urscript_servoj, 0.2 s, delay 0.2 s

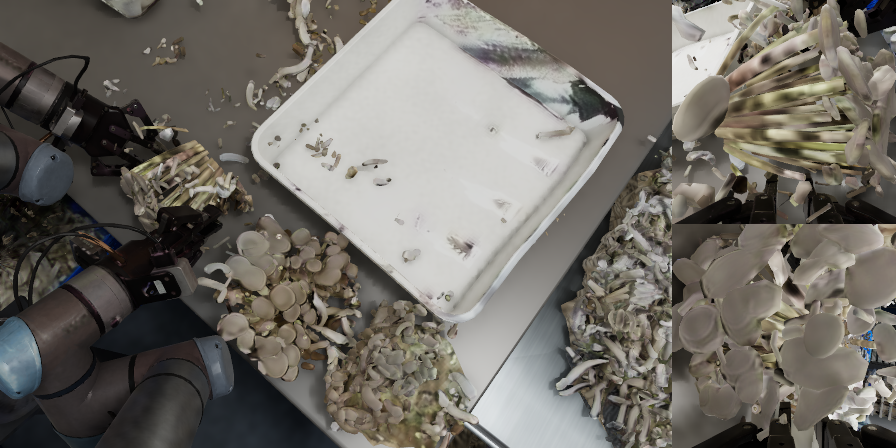R joints 150 -50 115 -204 -134 113, 369 235 99, 88 13 -47, 44 20 88, 21. L joints 112 -75 143 -166 -137 -71, 375 390 47, 36 -64 -68, -92 -14 -35, 22. Camera 328 -80 808, 22 25 -94, 72 -69 -1
servoj([2.6168, -0.8801, 2.0006, -3.5638, -2.3332, 1.9805]) # right
rq_move(195) # right
servoj([1.9490, -1.3074, 2.4982, -2.8948, -2.3924, -1.2390]) # left
rq_move(192) # left

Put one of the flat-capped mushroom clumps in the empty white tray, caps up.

servoj([2.6177, -0.8725, 1.9963, -3.5690, -2.3313, 1.9784]) # right
rq_move(194) # right
servoj([1.9409, -1.3141, 2.5067, -2.9092, -2.3886, -1.2518]) # left
rq_move(193) # left
